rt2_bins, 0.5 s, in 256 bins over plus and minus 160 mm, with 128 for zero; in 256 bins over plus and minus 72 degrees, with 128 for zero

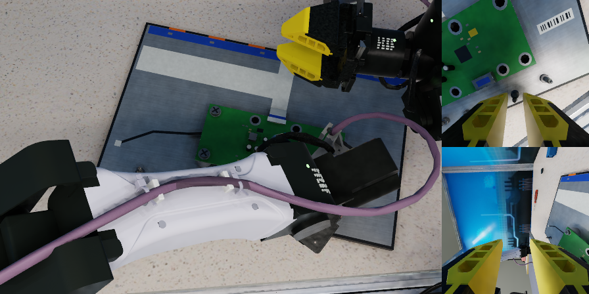R 327 -90 174, 21 98 0, -1 0 -100, 41. L 155 -102 34, 22 -19 -96, -68 -74 -1, 22. Camera -19 31 711, 37 -5 -93, -8 -100 2

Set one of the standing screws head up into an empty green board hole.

0 128 128 128 128 128 128 146 129 127 128 128 128 128 195
